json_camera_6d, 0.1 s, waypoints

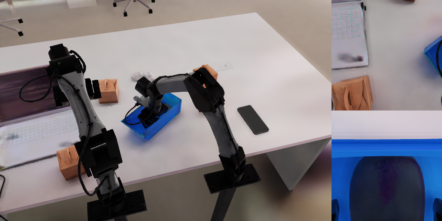R -65 47 1219, -14 59 79, 64 -55 53, 91. L -296 -41 902, -11 27 96, 96 -21 17, 98. Camera 938, -1 -69 -73
{"right": {"position": [-0.065, 0.047, 1.219], "rotation": [-0.753, -0.584, 0.304, 0.643, -0.554, 0.528], "gripper": 0.091}, "left": {"position": [-0.296, -0.041, 0.902], "rotation": [-0.247, -0.940, 0.237, 0.962, -0.209, 0.174], "gripper": 0.098}}

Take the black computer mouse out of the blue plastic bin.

{"right": {"position": [-0.066, 0.046, 1.220], "rotation": [-0.741, -0.596, 0.309, 0.656, -0.547, 0.519], "gripper": 0.054}, "left": {"position": [-0.296, -0.041, 0.902], "rotation": [-0.247, -0.940, 0.237, 0.962, -0.209, 0.174], "gripper": 0.098}}
